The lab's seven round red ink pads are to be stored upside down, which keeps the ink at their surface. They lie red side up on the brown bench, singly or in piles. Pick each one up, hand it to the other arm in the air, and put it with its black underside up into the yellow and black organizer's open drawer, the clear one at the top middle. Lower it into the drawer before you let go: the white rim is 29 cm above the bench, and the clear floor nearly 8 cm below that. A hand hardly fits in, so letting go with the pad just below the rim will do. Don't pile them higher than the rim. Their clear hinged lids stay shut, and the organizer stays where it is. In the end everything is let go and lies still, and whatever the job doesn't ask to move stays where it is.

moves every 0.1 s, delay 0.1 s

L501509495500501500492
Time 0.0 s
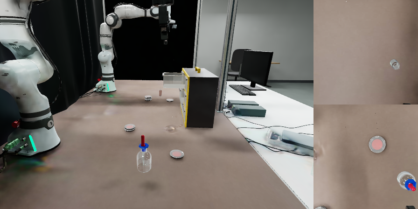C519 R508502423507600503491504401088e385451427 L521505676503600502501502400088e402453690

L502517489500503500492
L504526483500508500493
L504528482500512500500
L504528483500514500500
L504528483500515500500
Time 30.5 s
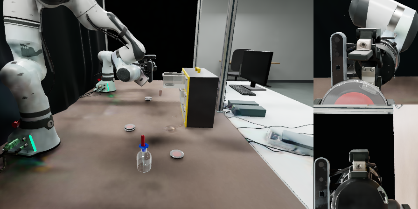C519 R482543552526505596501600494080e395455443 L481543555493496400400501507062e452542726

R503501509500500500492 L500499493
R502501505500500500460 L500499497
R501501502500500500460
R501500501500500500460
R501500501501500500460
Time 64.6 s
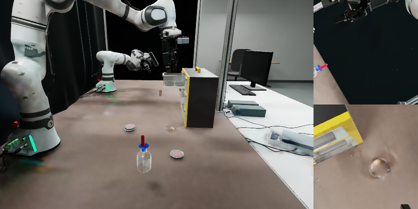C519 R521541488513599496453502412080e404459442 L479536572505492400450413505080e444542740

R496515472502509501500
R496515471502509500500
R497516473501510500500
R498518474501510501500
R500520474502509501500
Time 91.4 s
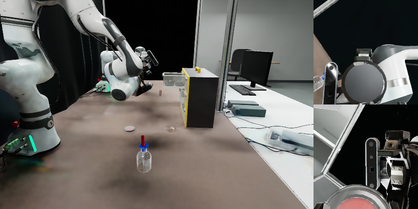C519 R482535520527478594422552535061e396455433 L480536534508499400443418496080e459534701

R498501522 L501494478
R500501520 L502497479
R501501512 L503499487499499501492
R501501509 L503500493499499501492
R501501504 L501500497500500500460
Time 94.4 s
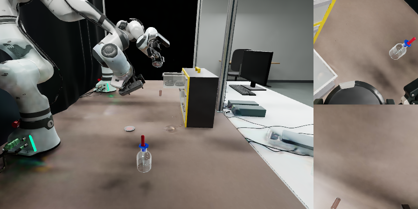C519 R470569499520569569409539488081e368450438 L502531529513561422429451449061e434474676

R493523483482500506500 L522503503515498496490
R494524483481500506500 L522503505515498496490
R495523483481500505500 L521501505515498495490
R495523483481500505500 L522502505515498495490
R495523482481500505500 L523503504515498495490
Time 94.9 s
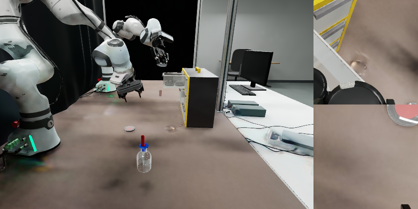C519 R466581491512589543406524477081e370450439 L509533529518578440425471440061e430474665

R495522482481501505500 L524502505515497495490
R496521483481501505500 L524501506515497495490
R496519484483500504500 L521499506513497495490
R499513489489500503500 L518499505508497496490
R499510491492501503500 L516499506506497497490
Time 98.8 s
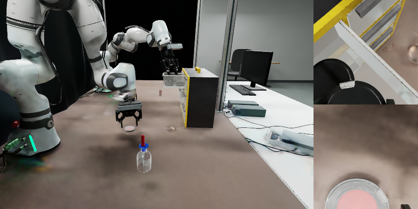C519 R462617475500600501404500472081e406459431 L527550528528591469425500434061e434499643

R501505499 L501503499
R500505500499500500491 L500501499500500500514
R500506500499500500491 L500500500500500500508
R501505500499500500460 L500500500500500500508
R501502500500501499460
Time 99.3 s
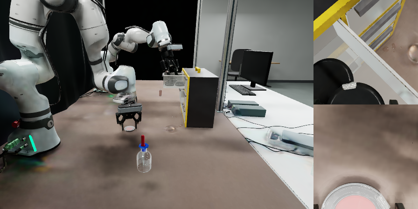C519 R461620475500600500404500472070e409461432 L527551528528591469425500434068e434500642

R501500499500500499460
R500500500500500500460
R500500500500500500460
R499499500500500500460
hold
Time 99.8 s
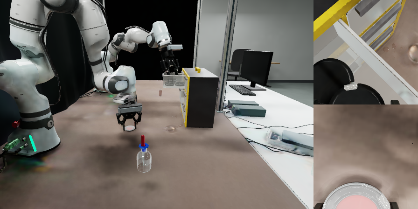C519 R462620476500600501404500472062e410461432 L527551528528591469425500434069e434500642

hold
hold
hold
hold
hold
hold
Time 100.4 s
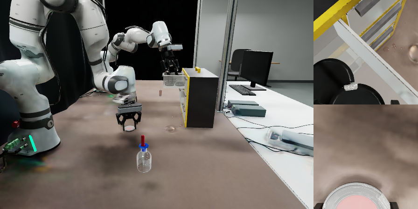C519 R461619476500600501404500472062e409461432 L527551528528591469425500434069e434500643

hold
R500489501 L498492502
R500477500 L496485504
R500466499 L495478506
R498465499 L494477507
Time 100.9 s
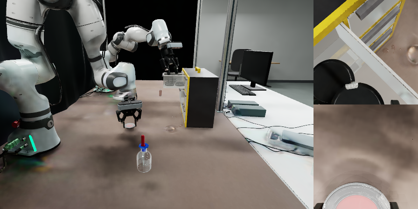C519 R462613476501600501404501472062e403458432 L526547529528591469425500434069e434497644

R498466501 L493480505495500502500
R498466500 L492482504490500503500
R500466503505500500490 L492486507487500504511
R501468506511500498490 L491488506487500504511
R502472508516500497490 L487489503487501504509
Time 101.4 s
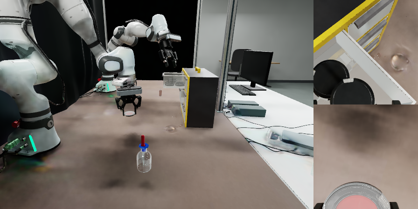C519 R463595477502600505404503472062e381451439 L523536531524586456426487434076e434485655

R501474509518499496490 L485490503487501504500
R503475512519499495490 L484492505487501503500
R503476512520500495490 L484494504487500503500
R503477514519500496490 L482497503487500504500
R505477515519499496490 L482498502487501504500
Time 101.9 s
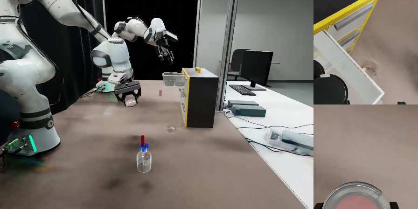C519 R465582482511592537405521477062e367450440 L515531532519575436428467440080e433476668

R506477517519499495490 L482499503486501503500
R507477517519500495490 L482500503486500503500
R507478517519500495490 L482502502486500504500
R507479518519500495490 L483503500487500504500
R508479518519500495490 L484504500486501503500e516513522
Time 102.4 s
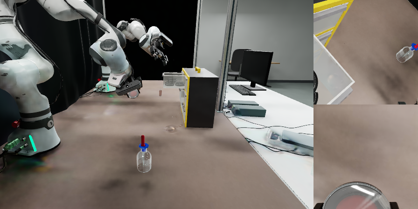C519 R469569490519573566408536486062e364450437 L506531533514558420431448450080e436475680

R508481518519499495490 L483504500486501503500
R508481519519499495490 L483504501486500504500
R509481519519500495490 L485503502487500504500
R508481519518500495490 L484504501487500503500
R509480519518500495490 L484504500486500503500
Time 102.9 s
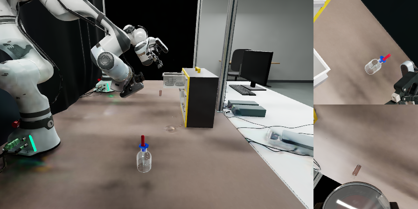C519 R472559499524547585412547499062e368449434 L498532533511541409434434463080e445484690

R509481518519500495490 L483504500486500503500
R509481518519500495490 L484504501486500503500
R508481518519500495490 L485504502487500503500
R509480519518500495490 L484504501486500503500
R509481518518499495490 L485504501487500503500
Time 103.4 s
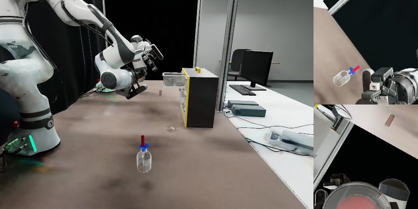C519 R477547509528510595417553519062e381451433 L488534533509516402440422482080e456510699

R508483516517499496490 L487504501489500503500
R506489510511500498490 L492503501494501502500
R504491509508500498490 L495501500496501501500
R502489509507499498490 L497502500
R503491509508499498490 L495504500497500501500
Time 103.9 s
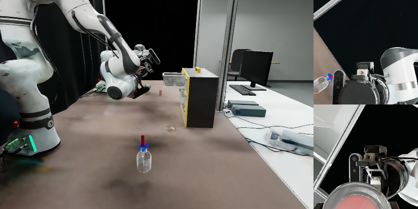C519 R480540515528487595421553531062e392453432 L483535534508502400443418494080e459529702

R503496506506500499490 L497505500
R503495506504500500490 L497504500
R502494506 L497503499
R502494506502499500490 L497503500499500500500
R501496504 L498504500
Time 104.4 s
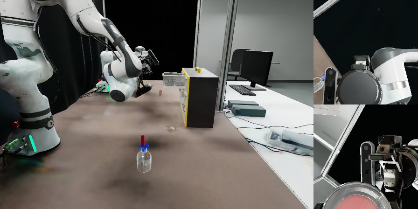C519 R482537518528479594422552535062e396455433 L481535534508500400443418496080e459533702

R501497503 L498504500e500501499
R501497504 L497504499e500497498
R501497504 L498504499
R500499502 L500504498
L500503499
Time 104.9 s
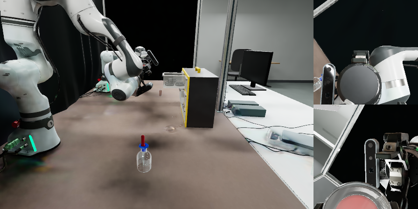C519 R482535520527478594422552535062e396455433 L480535534508498400443418497080e459534702

L501503499
L501503499
L500502499
hold
hold
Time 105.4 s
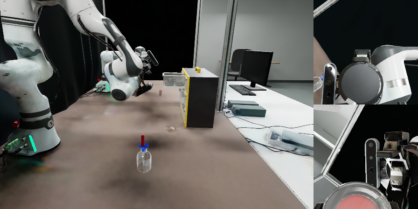C519 R482535520527478594422551535062e396455433 L480536534508499400443418496080e459534701

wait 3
R499500509 L501498492
R498500518 L502496483
R499501523 L503496478
R500502520 L503497479
R501502512 L503499488500500501492
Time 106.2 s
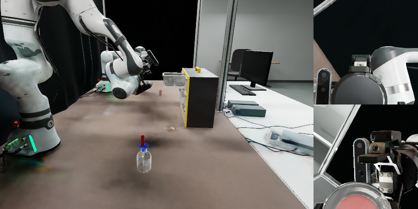C519 R481535526526478594421551534062e396455435 L480535528508499400443418497080e459534696

R501502508 L502499493500500501492
R501502504 L501499497500500500460
R502501502 L500499498500500500460
R502501501 L500499499500500500460
L500500500500500500460
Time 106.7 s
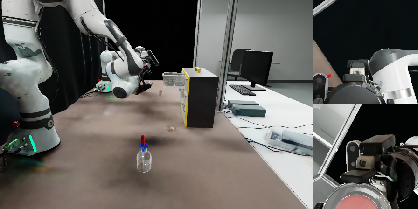C519 R481536529527478594421551535062e397455435 L481535525508499400444417496062e459534692

R500500502500500499519 L500500500500500500460
R500500501500500499519 L500500500500500500460
R500500501500500499519
R500501500500501500512
R499503491 L504497508501500500490
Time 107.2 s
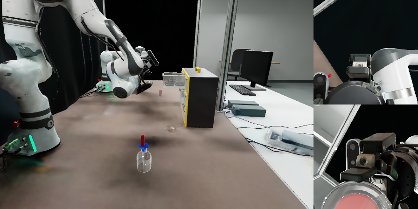C519 R481535529527478594422552535079e397455435 L481535525508499400444417496062e459532693

R495505483 L508495517503500499490
R492505473 L513493520511500497490e496445518
R491505470 L513494517517501496490
R490506470 L517493507520500496490
R490506471 L517494499519500496490
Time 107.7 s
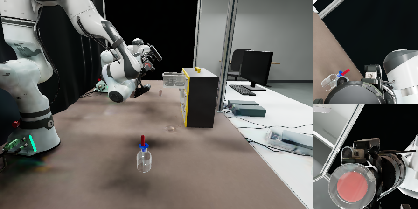C519 R479538519528478593422552535081e396455433 L487532532509515401439422483062e456512697

R490506470 L521501495519499495490
R491505470 L520500493518500495490
R491505474 L520500494519500495490
R492504477 L522502496519500496490
R493503483 L524503499519499496490e475475470
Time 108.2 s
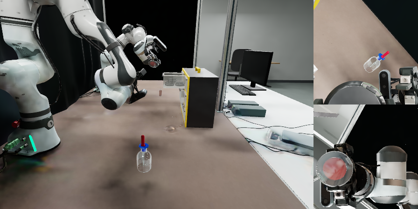C519 R475542505528478593422552536081e396455429 L496531530511546412432439460062e442481686

R495502485 L522504498518499495490e480485470
R496501490 L523507500519499495490
R496501492 L523505500519499495490
R497500496 L522502501519500495490
R498500498 L523504502519499495490
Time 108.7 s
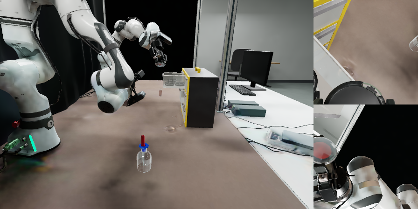C519 R473543499528478593422552535081e396455427 L507532530517571432427462443062e432474671

L524506503519499495490
L523504501518499495490
L515502500511500497490
L513502501509500498490
L513504504509500497490
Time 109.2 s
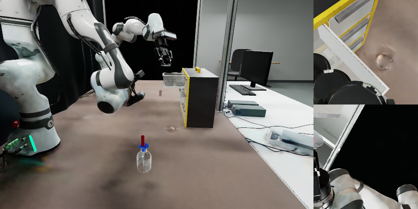C519 R473543499528478594422552535081e396455427 L516534530523586454425485435062e431480658

L513503502510499497490
L508502499507499498490
L508502502505500499490
L510501503504500499490
L510502503504500499490
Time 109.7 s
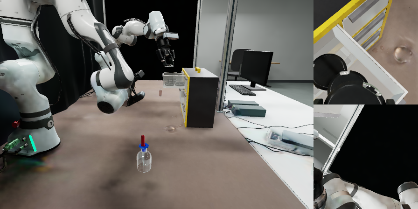C519 R473543499527478594422552535081e396455427 L520535531527590465425497434062e431486651

L505502500503500499490
L504502500
L506501503
L506501503
L503502501
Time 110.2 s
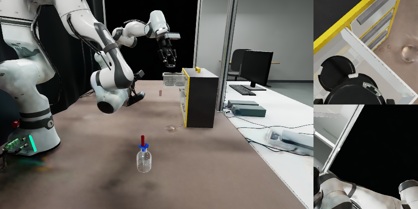C519 R473543499527478594422552535081e396455427 L523535532528590468425499434062e432490648

hold
hold
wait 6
L502510498
L505519496
L508527493501500500490
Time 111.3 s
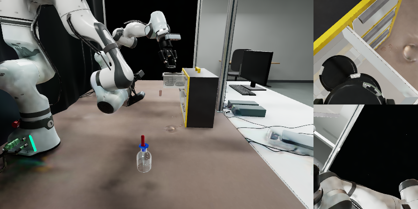C519 R473543499527478594422552535081e396455427 L524538532528591468425500434062e432491647

L509527491
L506521493
L504517495
L503510499
L501508499
